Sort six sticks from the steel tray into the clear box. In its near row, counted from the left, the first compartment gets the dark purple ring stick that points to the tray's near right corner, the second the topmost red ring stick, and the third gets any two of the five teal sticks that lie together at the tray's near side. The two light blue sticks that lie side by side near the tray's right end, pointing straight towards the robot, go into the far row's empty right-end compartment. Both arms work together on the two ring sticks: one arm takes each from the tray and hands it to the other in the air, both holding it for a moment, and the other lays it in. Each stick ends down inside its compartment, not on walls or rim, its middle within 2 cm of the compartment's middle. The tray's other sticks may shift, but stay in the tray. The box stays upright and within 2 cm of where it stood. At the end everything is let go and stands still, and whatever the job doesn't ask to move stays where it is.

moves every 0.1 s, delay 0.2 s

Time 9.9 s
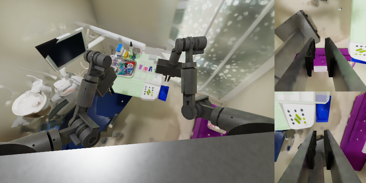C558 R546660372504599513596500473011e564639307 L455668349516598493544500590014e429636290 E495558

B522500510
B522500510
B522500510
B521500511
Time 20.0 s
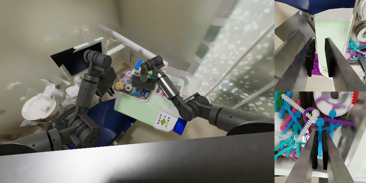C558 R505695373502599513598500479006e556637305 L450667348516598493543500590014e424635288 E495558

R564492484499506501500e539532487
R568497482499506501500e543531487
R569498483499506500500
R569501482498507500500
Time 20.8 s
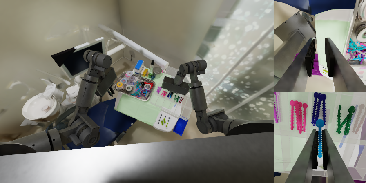C558 R561689358503600509592501461006e588657292 L451667348516598493543500590014e424635288 E495558

R564504483499507500500
R548503488499504500500
R534501492499503500500
R517500496
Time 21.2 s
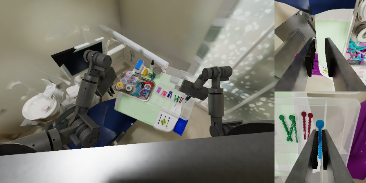C558 R587690351503600507588500452006e602662286 L451667348516598493543500590014e424635288 E495558

R504500499
hold
hold
R500503500
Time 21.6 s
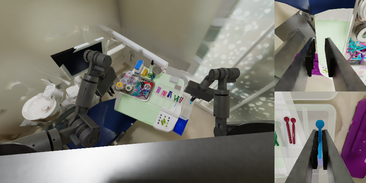C558 R591691350503600506587500451006e607663284 L451667348516598493543500590014e424635288 E495558

R501507500501499500500
R501514499
R500518498
R499517498
R499516498
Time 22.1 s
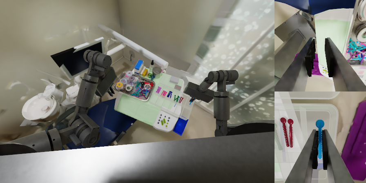C558 R591695350503600507588501452006e607663281 L451667348516598493543500590014e424635288 E495558

R500512498
R500508498e506500498
R499504499e506500500
hold
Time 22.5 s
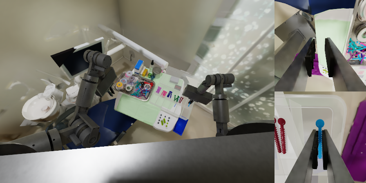C558 R591701350503600507588501452006e608664278 L451667348516598493543500590014e424635288 E495558

hold
hold
R500499500500500500514
R500499500500500500505
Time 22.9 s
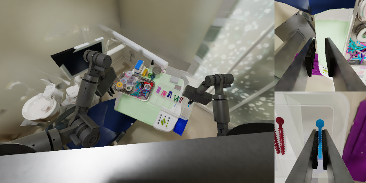C558 R590702349503600507588500452006e609664277 L451667348516598493543500590014e424635288 E495558

R500500500500500500495
hold
hold
hold
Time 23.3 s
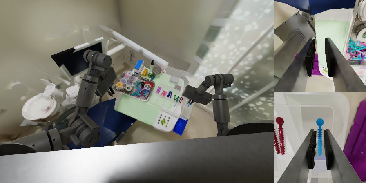C558 R590702349503600507588500452011e609664278 L451667348516598493543500590014e424635288 E495558

hold
R500489500
R501478500
R500472502
R500470502
R483478505500498501500
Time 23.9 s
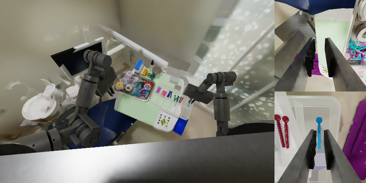C558 R591694349503600506588500452011e608663282 L451667348516598493543500590014e424635288 E495558

R467486508499496501500
R449492511499495500500
R437497513499494500500
R433499513499493501500
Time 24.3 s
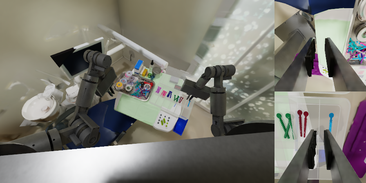C558 R578687352503600505590500456011e599660290 L451667348516598493543500590014e424635288 E495558

R433499513499493501500
R433500512498493501500
R433500513498494501500
R433501513499494501500
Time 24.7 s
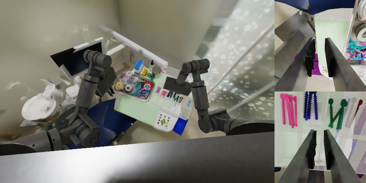C558 R549688358501600503594500465011e581654297 L451667348516598493543500590014e424635288 E495558

R433502512499493501500
R436503511499493501500
R440503511499494501500
R455502509499496500500
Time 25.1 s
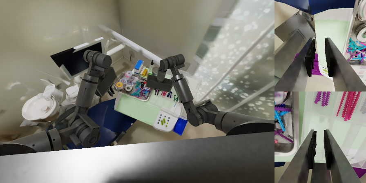C558 R524689363500600502596500473011e567645302 L451667348516598493543500590014e424635288 E495558

R469501506499497500500
R484500503
R496499500
hold
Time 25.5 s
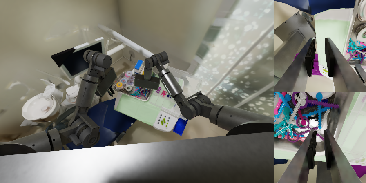C558 R507691367500600501598500479011e558636307 L451667348516598493543500590014e424635288 E495558

hold
R501503503502500500500
R502507505503499499500
R504514508505499498500
R504519512507499498500
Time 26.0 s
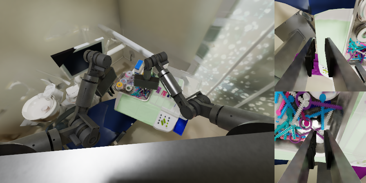C558 R507692368500600502598501479011e558636307 L451667348516598493543500590014e424635288 E495558

R504518508505499499500
R503514503503499500500
R501511501
R500508500e506502505
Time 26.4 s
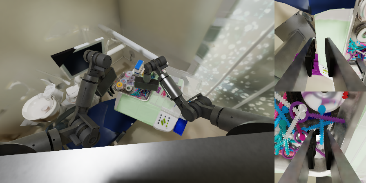C558 R508699371501599510598501480011e560639306 L451667348516598493543500590014e424635288 E495558

R501504500e505501506
R502501501
hold
hold
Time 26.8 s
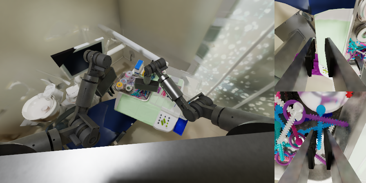C558 R508701372501599511598501481011e562640306 L451667348516598493543500590014e424635288 E495558

R500499500500500500495
R500499500500500500495
R500500500500500500495
hold
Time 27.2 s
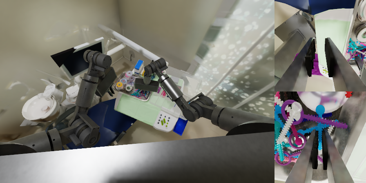C558 R508701372501599511598501481004e562640306 L451667348516598493543500590013e424635288 E495558

hold
hold
hold
R500500500500500499508
